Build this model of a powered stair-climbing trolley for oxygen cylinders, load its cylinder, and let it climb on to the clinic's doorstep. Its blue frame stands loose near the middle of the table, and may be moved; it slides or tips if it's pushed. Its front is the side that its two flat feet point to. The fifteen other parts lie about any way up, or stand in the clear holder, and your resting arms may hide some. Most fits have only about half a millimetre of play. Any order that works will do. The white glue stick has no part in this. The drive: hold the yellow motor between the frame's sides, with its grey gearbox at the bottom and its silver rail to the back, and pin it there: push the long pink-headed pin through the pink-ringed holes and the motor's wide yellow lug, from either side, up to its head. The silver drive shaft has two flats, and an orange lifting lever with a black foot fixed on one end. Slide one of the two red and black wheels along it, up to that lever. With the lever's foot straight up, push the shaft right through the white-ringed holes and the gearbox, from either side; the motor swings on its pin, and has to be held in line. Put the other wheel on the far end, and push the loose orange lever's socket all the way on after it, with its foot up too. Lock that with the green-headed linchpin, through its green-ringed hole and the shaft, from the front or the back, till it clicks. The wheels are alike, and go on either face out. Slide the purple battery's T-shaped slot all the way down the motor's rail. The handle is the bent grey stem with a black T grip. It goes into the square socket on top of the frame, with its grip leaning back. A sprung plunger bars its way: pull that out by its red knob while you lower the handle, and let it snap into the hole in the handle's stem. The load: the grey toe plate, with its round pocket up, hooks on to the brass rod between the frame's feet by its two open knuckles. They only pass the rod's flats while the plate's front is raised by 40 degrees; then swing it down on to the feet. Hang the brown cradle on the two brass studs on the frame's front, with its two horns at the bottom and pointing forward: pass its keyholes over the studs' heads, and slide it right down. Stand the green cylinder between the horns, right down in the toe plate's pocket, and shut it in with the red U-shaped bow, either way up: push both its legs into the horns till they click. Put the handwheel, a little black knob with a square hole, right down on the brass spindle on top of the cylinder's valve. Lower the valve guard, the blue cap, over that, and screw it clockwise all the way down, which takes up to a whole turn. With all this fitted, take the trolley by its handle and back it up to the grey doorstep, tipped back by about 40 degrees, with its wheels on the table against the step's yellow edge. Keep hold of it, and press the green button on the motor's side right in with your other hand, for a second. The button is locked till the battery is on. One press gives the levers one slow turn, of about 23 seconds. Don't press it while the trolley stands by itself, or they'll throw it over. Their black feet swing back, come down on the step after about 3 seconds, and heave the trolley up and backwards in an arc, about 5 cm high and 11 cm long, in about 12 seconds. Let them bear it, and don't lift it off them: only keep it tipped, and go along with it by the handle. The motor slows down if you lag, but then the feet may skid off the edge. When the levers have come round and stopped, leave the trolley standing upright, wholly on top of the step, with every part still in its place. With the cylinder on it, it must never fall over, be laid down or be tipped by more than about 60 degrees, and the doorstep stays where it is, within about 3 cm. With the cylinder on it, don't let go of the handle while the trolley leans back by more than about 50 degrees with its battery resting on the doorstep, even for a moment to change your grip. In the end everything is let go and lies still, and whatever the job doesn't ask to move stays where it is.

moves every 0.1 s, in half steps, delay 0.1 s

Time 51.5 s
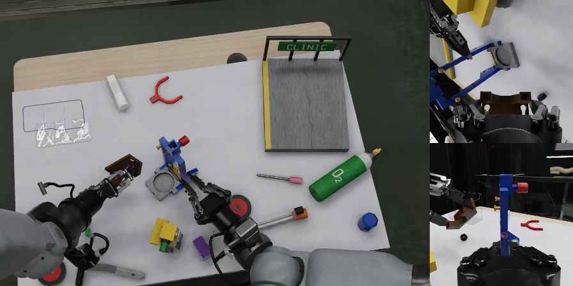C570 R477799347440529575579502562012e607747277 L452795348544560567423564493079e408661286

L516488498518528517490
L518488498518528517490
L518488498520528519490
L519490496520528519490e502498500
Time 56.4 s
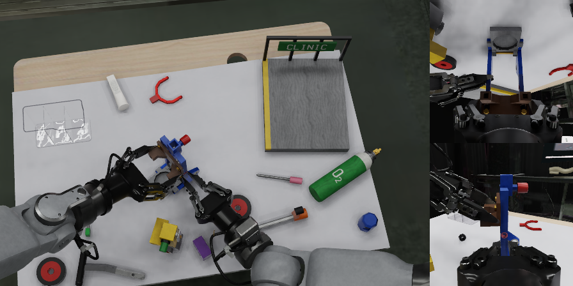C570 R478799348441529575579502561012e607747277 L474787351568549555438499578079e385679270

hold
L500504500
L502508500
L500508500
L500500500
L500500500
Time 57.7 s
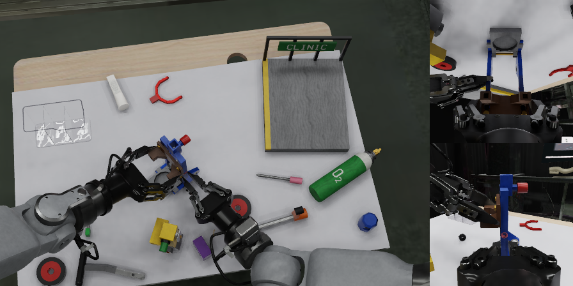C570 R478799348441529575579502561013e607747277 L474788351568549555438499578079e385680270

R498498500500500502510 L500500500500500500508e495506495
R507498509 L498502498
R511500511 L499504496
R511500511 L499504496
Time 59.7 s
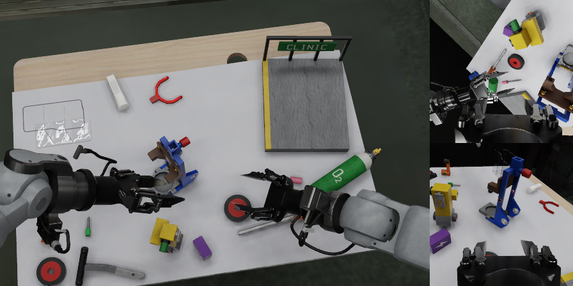C570 R508796337430562535532483593059e633711269 L478760327577563515446551567061e380662253

R556494520503486478500 L522454458484506498500
R553492527505492480500 L520456468490506499500
R555490525505488478500 L512476485
R566492521505482474500 L504492497
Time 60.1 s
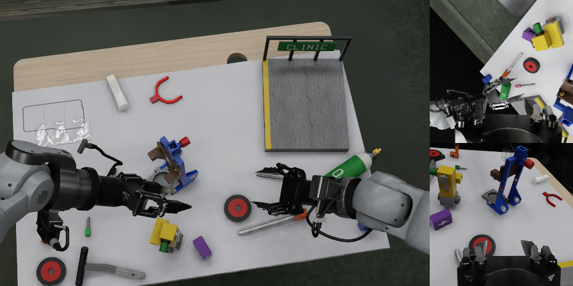C570 R517797336436572526516480597059e635706268 L481754321577563507448556564061e380660251

R579492531508484471500 L502498498
R577494526508484471500
R575494526508484471500 Le509486505
R577496526508484469500 Le509484507
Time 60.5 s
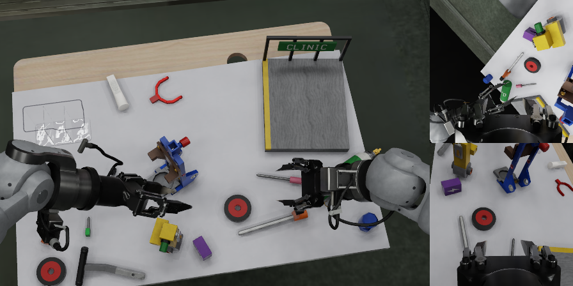C570 R531797338450584520496475597059e636702268 L482754321577563507448556564061e380659251

R575498526510484471500e503496494
R575498526512484471500e503498492
R576500522512484471500
R570500523512482473500
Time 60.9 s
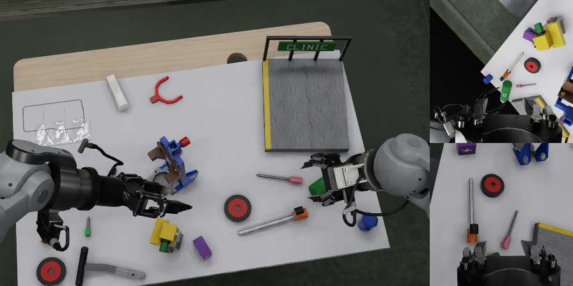C570 R546799340467592519476472593059e636701267 L481754321577563507448556564061e381658252

R544498518506490485500
R538502515506492487500
R544504516508488485500 Le507488505
R542504516508490485500 Le507488505
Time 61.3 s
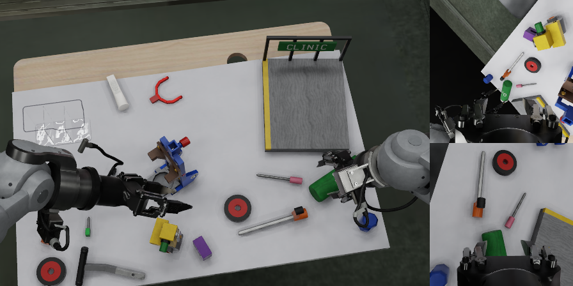C570 R555800340477595519463473589059e636700267 L482753321577563507448556564061e382657252

R530500516507496491500
R523500511507494495500
R525502511507492493500
R523502511505494493500
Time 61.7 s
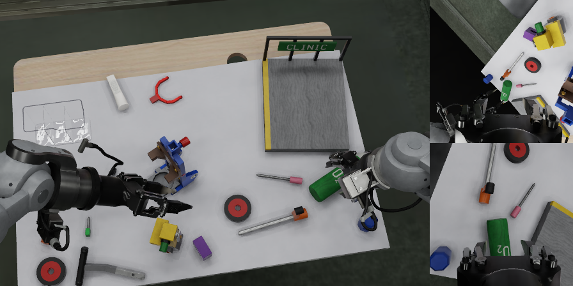C570 R560802341482596522456473585059e637699267 L481754321577563507448556564061e382656252

R517502510505496495500
R517500510504496497500
R517500510504494497500
R521502511505496495500
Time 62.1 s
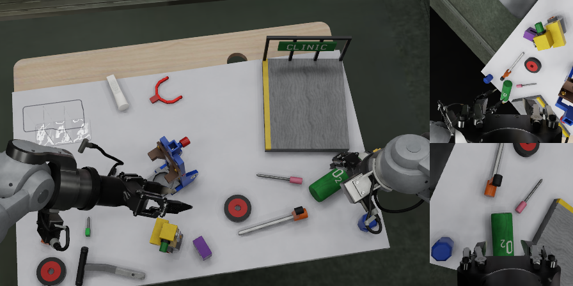C570 R562803341485596522450473582059e637699267 L482754321577563507448556564061e382656252

R517500510
R511496510
R507494511
R507496511
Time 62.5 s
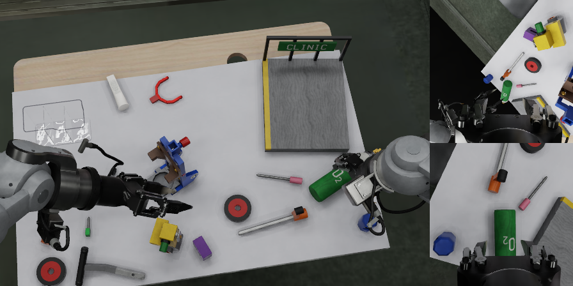C570 R564804341486596522449474582059e637699266 L482754321577563507448556564061e382656252

R507496511
R507494511
R507494511
R507494511
R507494511
R505494511
R503496510
R503496508
R503496508
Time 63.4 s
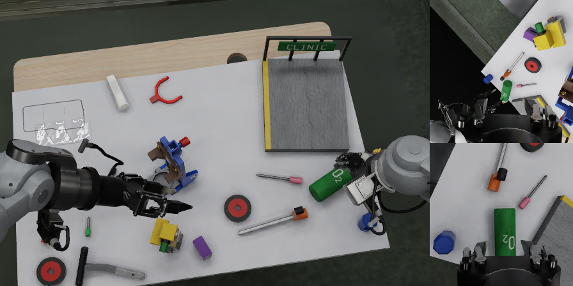C570 R565804342486596523449473582059e637699267 L482754321577563507448556564061e382656252

R501496506
R501498506
R501498506
R501496506
R501496506
R501498506
R501498506
R501496504
R499496504
R499498504
R499498506
R499496506
R499496504
R497514510498500498500
R494526513495498493500
R494530513493500493500
R499520510495502495500
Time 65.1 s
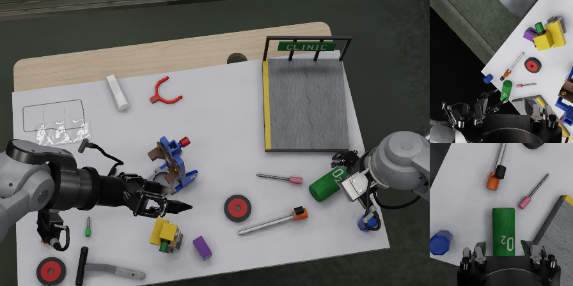C570 R563807343489597520448477582059e635701271 L482754321577563507448556564061e382656252

R501518508
R499518506
R499516504
R499514506498500500500
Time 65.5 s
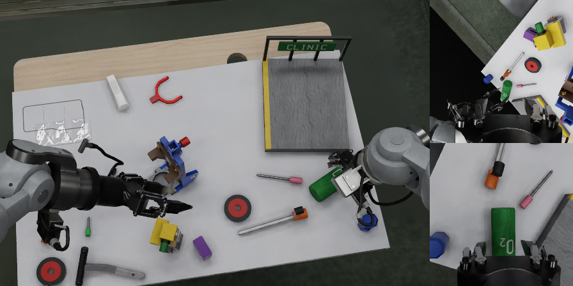C570 R563811344490598519448479583059e633703274 L482754321577563507448556564061e382656252

R499516506
R499516506
R499512504
R499504504500500498460
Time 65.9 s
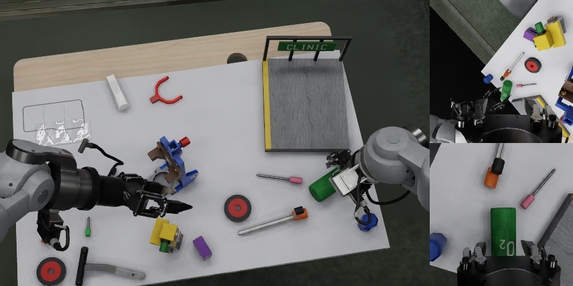C570 R563813345490598517448480583059e632704275 L482754321577563507448556564061e382656252

R502502502500500498460
R500500502500500500460
R499500504500500500460
R499500504500502500460
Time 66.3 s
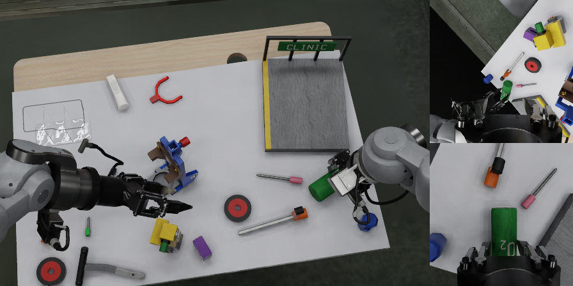C570 R563814344491598517447481583044e632704276 L482754321577563507448556564061e382656252

R499500504500502500460
hold
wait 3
R489478509502498502490 L505508505488500496500
R478456513504498503490 L511514510477502493500
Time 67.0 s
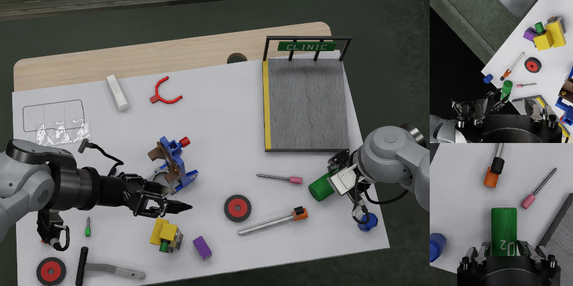C570 R563813344492598516448482583044e632703275 L483754320578562505449559563061e384656255

R459446519515488510490 L508522519473500492500
R447452519524478515490 L505524521473498492500
R451462506524476515490 L506524517473498494500
R448464499524474515490 L506522517474500495500e542504560
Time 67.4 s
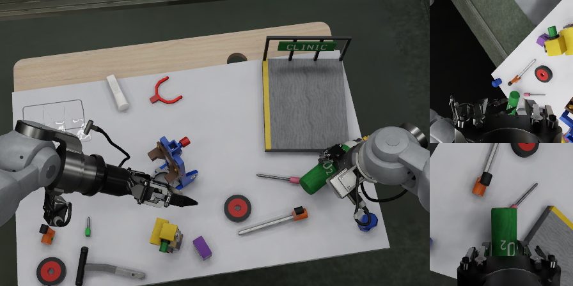C570 R553804347481594528440466572044e634702273 L485758323582557492453574549061e389658265

R448466495522472515490 L502512512486500498500e537492541
R449468491520472515490 L493512507
R449472487518472515490 L496502503
R452474482519472513490 L497500504
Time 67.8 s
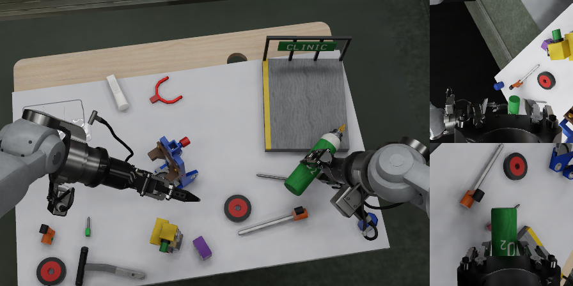C570 R543798346464586536431450552044e636700267 L485759324582555488454577544061e394657272

R452476480519470513490 L497500504e519482511
R451478475517470512490 L497500504e522478513
R453478474517470512490 L496502503
R453478472519468513490 L496502503
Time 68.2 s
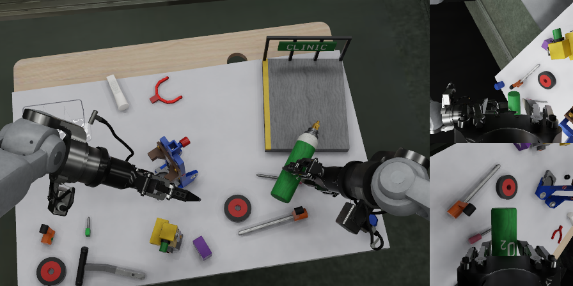C570 R533794342449578537427438529044e638699264 L485759324582556488454577544061e396655273

R455480472517470510490 L497500504
R454480470515470510490 L497500504e515488508
R452478467517468510490e501512492 Le519486509
R454480466517468510490e501514494
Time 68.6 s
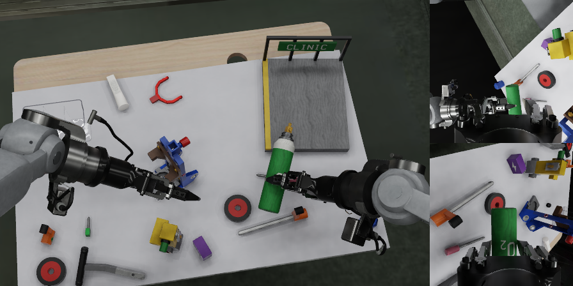C570 R524790335435569532428431503044e638700263 L485759324582555488454577544061e398654273

R454478466517470512490
R454476468517470512490
R454476466517468510490
R454480464517468510490 Le513490508
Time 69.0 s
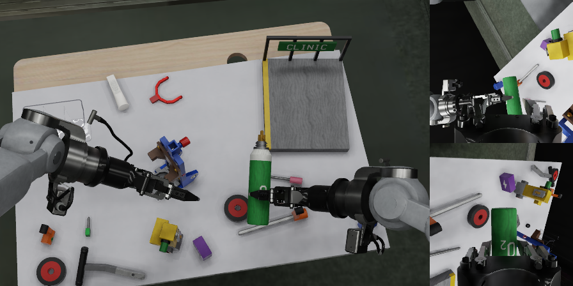C570 R514786328424560524435427478044e638702263 L485759324582556488454577544061e399652274

R458480466517470512490 Le517488508
R458480464517470512490
R460480464517470512490
R459480462515470512490
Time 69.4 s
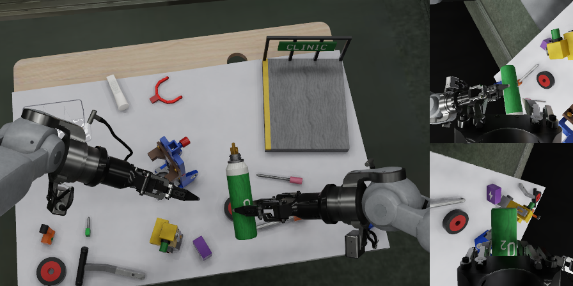C570 R506782320415551512450426455044e637703265 L485759324582556488454577544061e401651275

R477488479509482507490
R480488483507484507490
R478486481511482510490
R474484480511482510490 Le511492506
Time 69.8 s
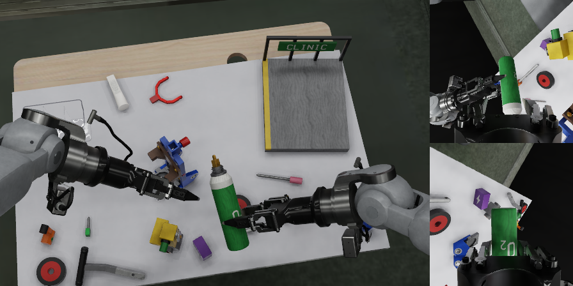C570 R500780315411545503461427443044e635705268 L485759324582556488454577544061e401651275

R485490490505490505490 Le513492506
R489490492503492504490
R487488490505492507490
R487488490505492507490
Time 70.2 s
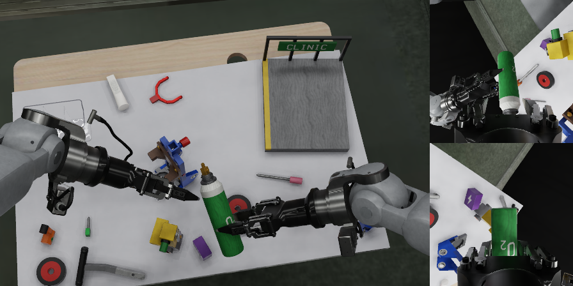C570 R498778312409542498468429438044e634706270 L485759324582556488454577544061e402650275

R489492490505492505490
R489492492505492505490
R489490492505492505490
R489490492505492505490
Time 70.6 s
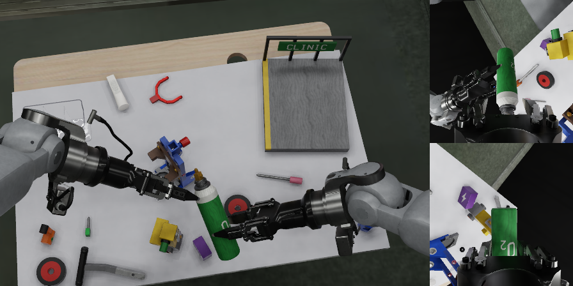C570 R496777310408540494474430433044e633707271 L485759324582556488454577544061e402650276

R492492497501496504490
R496494501 Le507496505
R500496502 Le507496505
R498496500
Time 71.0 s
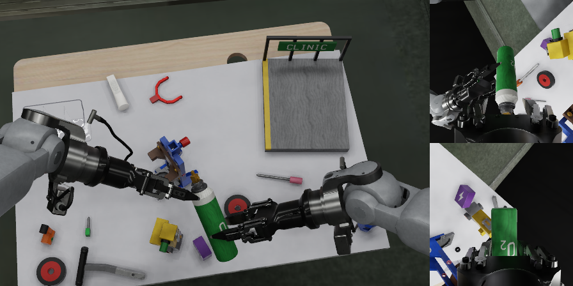C570 R495777310408539493476430433044e633708272 L485759324582556488454577544061e403650276

R498496500
R498496500
R498494500
R498494502
R500496500
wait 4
L512510500
L523518497498500498500
L527522494
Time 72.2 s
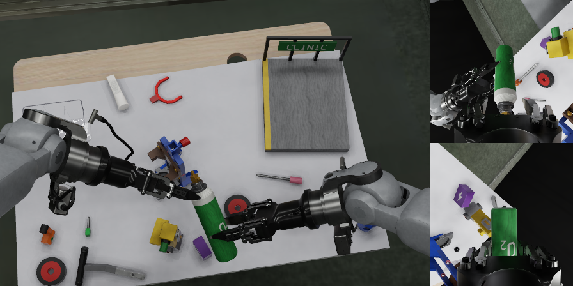C570 R495777309408538492476430433044e633708272 L487760324583555489455577544061e404650277

L519516494
L515512496
L515512494
L515512492
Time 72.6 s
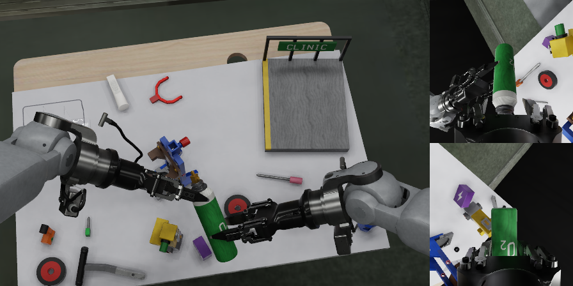C570 R495776309408538492476430433044e633708272 L490763324583555489455577544061e405652279

L515510492
L515510494
L515510492
L511508493
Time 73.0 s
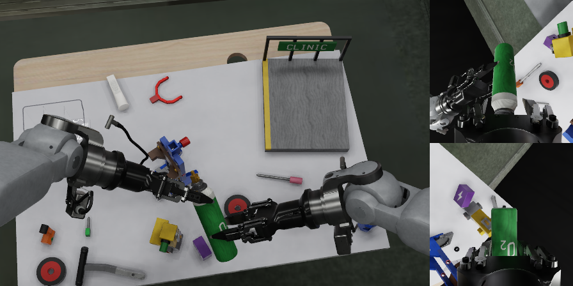C570 R495776309408538492476430433044e633708272 L492765324583555489455577544061e406653280

L507504493498502500460
L504502497500502500460
L503502496500502500460
L500502498500502500460
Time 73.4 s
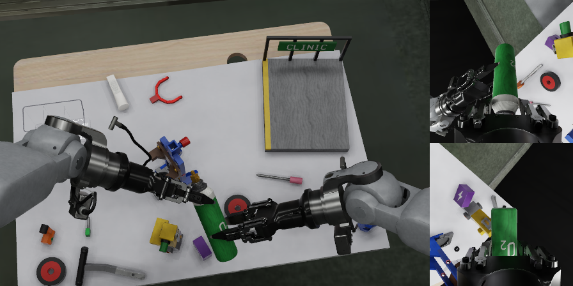C570 R495776310408538493476430433044e633708272 L493765323583555488455578544044e406653281

L502502498500502500460
L502502498500500500460
L501502496
L501502496
L501502496
L501502496
L501502496
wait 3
